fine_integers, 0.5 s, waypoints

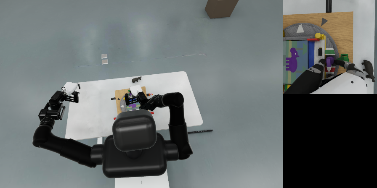R 456 18 152, 17 39 -90, 97 9 22, 17, tips -3 144 197, -3 166 211, -20 118 166, -41 123 160, -62 131 156. L 511 415 175, 27 -24 -93, 92 -20 32, 25, tips 13 119 201, 14 165 216, 27 115 170, 49 119 164, 70 124 158. Camera -108 -35 1151, 49 -3 -87, -8 -100 -1
45620,1834,15243,-19316,-22189,-6309,1701,-327,14447,19665,-340,16598,21131,-1951,11802,16620,-4116,12343,16023,-6244,13100,15606,51132,41516,17459,21860,17088,962,2521,1343,11927,20116,1438,16508,21557,2685,11537,16976,4877,11943,16383,7017,12449,15777

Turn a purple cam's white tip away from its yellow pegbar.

45656,1819,15417,-19243,-22162,-6388,0,-327,14791,19397,-386,16044,21052,-1948,11800,16610,-4116,12343,16023,-6244,13100,15606,51144,41495,17468,21873,17067,963,3008,1343,11925,20117,1440,16475,21554,2685,11537,16976,4873,11940,16371,7017,12449,15776
